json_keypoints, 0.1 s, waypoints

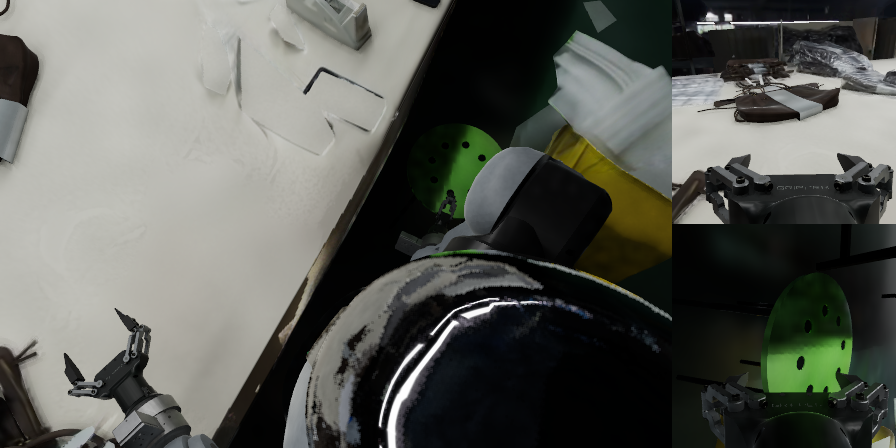R 73 -468 -285, 19 -73 -66, 16 -64 75, 102. L 422 227 172, 95 -13 -28, -14 -99 -2, 102. Camera 76 12 1013, 15 -20 -97, -80 -60 0
{"right": {"points": [50.6, -380.9, -205.8, 63.2, -429.0, -330.9, 83.2, -507.1, -239.5]}, "left": {"points": [307.5, 242.2, 205.0, 413.3, 166.7, 170.1, 430.2, 287.2, 173.0]}}

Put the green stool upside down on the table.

{"right": {"points": [51.3, -387.2, -215.5, 63.6, -438.1, -339.5, 83.3, -514.2, -246.4]}}
